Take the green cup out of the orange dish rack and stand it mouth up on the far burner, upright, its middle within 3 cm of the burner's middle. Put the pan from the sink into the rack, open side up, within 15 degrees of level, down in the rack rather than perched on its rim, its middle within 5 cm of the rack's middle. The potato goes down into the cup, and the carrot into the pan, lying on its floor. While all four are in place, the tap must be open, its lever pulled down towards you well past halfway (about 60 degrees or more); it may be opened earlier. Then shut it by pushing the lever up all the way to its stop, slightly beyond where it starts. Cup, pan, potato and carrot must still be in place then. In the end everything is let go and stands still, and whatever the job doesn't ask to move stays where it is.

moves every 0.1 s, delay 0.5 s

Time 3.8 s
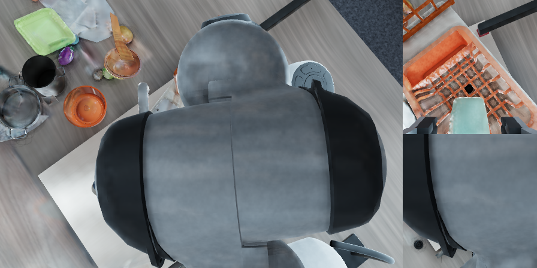C580 R526749307484598512595512528058e505601260

R498511502
R498511502
R497511502
R497512502
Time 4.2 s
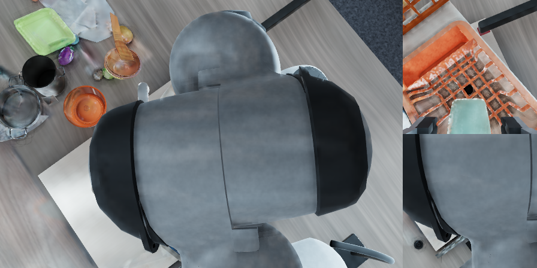C580 R526752307484598513595512528058e504603263

R498511503
R498511503
R498512503
R498512502
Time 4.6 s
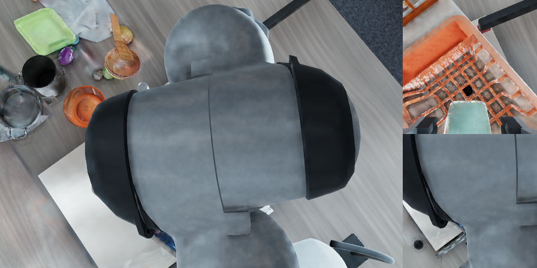C580 R526754307484598513595512528058e502605266

R498511502
R498508502
R499505502
R499503502
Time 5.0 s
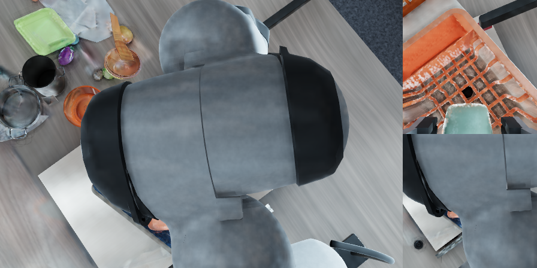C580 R525757307484598513595512528058e501607269

R498502502
R499501502
hold
hold
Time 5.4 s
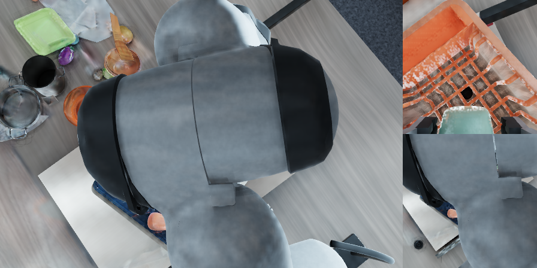C580 R525759307484598512595512528058e500609271

hold
hold
hold
R501500499500499500495
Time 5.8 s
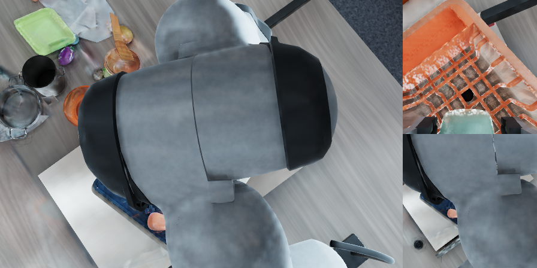C580 R525760307483598513595513529058e500610272

R501500499500499500495
R501500500500500500493
R501500500500500500493
R500499500500500500495
R500499500500500500493
R499500500500500500495
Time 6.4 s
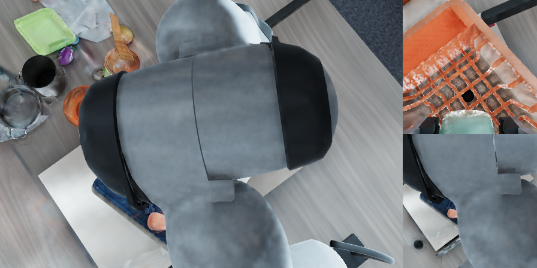C580 R525760308482598513595514529052e500610272

R499500500500500500495
R499490500500500500506
R499481500
R499469499499499500500
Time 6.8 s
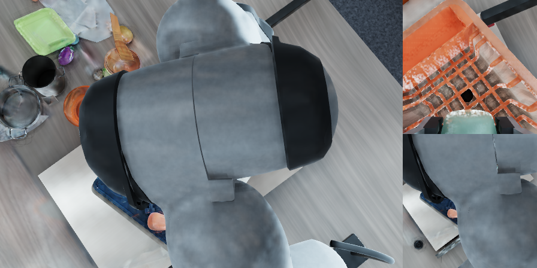C580 R525760308482598513595514529048e500610272

R498459498497500501500
R490455493492496502500
R482455488487493504500
R468456481485488504500
R457457476484485503500
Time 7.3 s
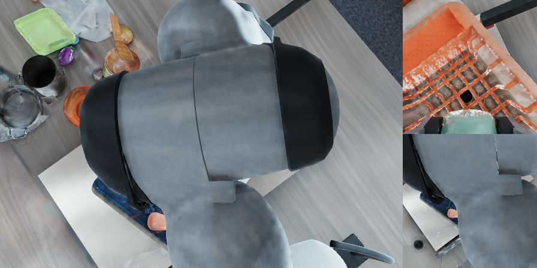C580 R525759308482598512594514530047e501609271

R446456470486482500500
R438454467488481498500
R439457468493483496500
R445461471496485495500
